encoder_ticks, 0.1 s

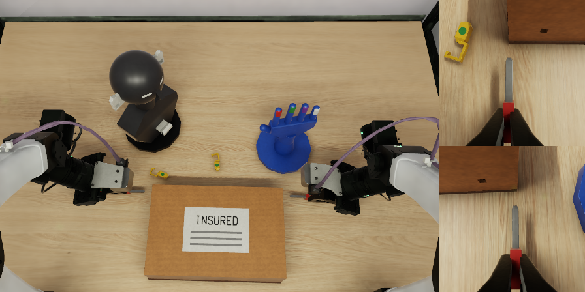R joints -1 95 45 -40 -35 -87, 253 -215 34, 2 57 -82, 100 -7 -2, 7. L joints 0 102 53 -42 36 92, 272 204 33, -3 -58 -82, -100 5 0, 7. Camera 6 -1 871, 40 -1 -92, -1 -100 1
2036,3128,2564,1594,1645,1062,7,2046,3205,2647,1567,2455,3090,7

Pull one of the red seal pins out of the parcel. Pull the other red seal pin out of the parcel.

2012,3172,2621,1562,1644,1022,0,2065,3233,2700,1534,2448,3112,0
